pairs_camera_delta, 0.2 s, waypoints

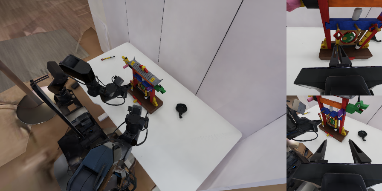R -15 84 777, 19 -51 84, 98 18 -12, 69. L -85 -59 974, 73 -37 57, 65 62 -43, 8. Camera 900, 0 -57 -82

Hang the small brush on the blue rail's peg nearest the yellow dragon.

R: position x=+2 y=+0 z=-2 rotation rx=+0.0 ry=+0.1 rz=+0.0 grip=+1 | L: position x=+2 y=-2 z=-1 rotation rx=-0.1 ry=+0.4 rz=-0.1 grip=-8
